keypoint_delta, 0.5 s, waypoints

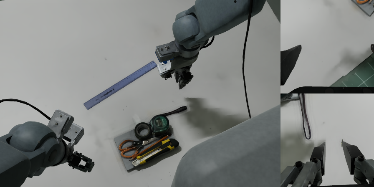R 133 1038 595, 0 100 0, -32 0 95, 28. L -180 950 306, 12 97 23, 89 0 -45, 101. Camera 1124, 0 88 47, 100 0 0

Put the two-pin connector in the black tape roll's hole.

R518526532497500506501500490 L500500500504500498496500502
